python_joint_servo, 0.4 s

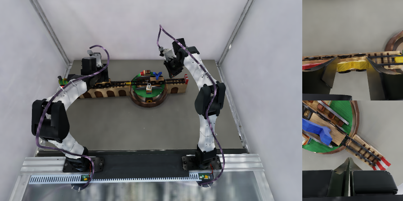R joints 14 119 120 -63 -11 -23, 463 -165 173, 38 31 -87, 65 -76 1, 0. L joints -9 94 70 -12 -6 -6, 466 245 168, 82 -3 -57, -3 -100 2, 60. Camera -184 -23 902, 54 -2 -84, -2 -100 2
right.servo_j([0.247, 2.086, 2.091, -1.102, -0.192, -0.405])
right.gripper.move(0.000)
left.servo_j([-0.163, 1.634, 1.215, -0.205, -0.098, -0.104])
left.gripper.move(0.060)

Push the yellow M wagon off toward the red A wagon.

left.servo_j([-0.126, 1.618, 1.195, -0.205, -0.088, -0.084])
